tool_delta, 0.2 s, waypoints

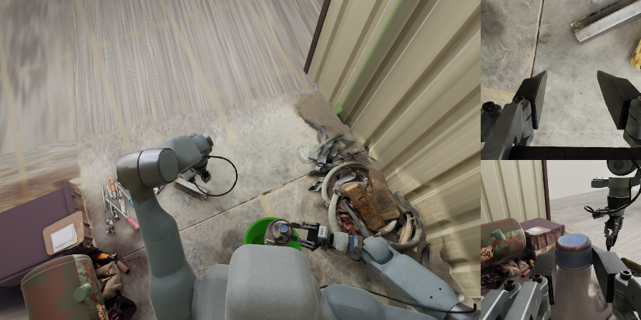R 162 1016 205, -95 11 28, 28 -1 96, 32. L -152 1223 471, -2 100 -1, -62 0 78, 46. Camera 1591, 1 91 42, 100 -1 0

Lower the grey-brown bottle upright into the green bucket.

R455500504500499502468 L500500500500500500501
